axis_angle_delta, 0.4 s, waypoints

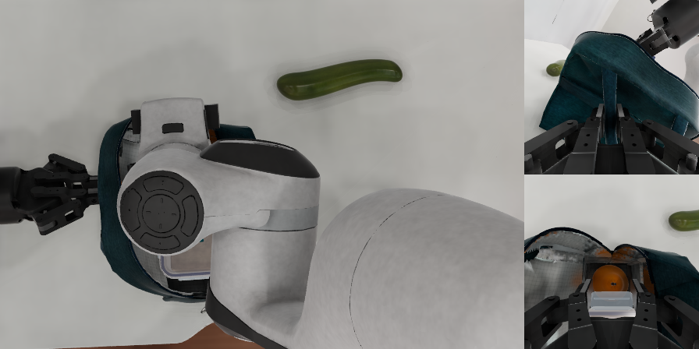R 359 57 142, 36 1 -93, 2 -100 0, 43. L 338 175 108, 2 -100 -4, -83 -4 55, 12. Camera 142 -23 1010, 22 -1 -97, -5 -100 0

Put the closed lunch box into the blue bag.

right position: -0.4 -0.3 -2.0; rotation: -0.21 -0.96 -0.20 0.8; gripper: 0.3
left position: 0.0 0.0 0.0; rotation: -0.15 -0.29 -0.94 0.1; gripper: 0.0
